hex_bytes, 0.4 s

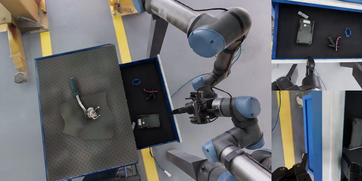R 252 1221 142, -61 78 -13, -76 -63 -17, 55. L 257 898 129, -43 90 11, -21 -22 95, 88. Camera 995, 0 97 23, 100 0 0

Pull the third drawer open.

7FA75A77A8008008005DF800800800800800800000
